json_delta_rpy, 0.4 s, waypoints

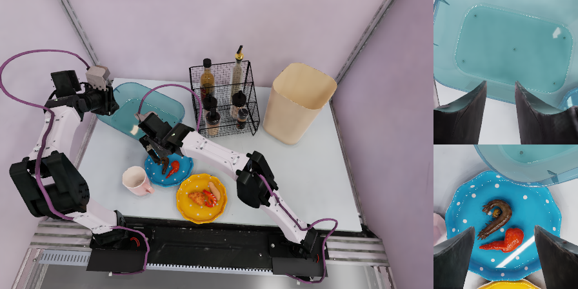R 305 198 109, 45 44 -78, 70 -71 0, 66. L 431 386 206, 78 -20 -59, -24 -97 1, 30. Camera -114 -8 864, 51 0 -86, 4 -100 2

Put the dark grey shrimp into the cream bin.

{"right": {"position": {"x": -6.7, "y": 0.7, "z": -25.7}, "rotation": {"roll": -2.0, "pitch": 1.5, "yaw": 1.0}, "grip": 0.79}, "left": {"position": {"x": 0.1, "y": -0.1, "z": -0.2}, "rotation": {"roll": 0.0, "pitch": 0.0, "yaw": 0.1}, "grip": 0.34}}
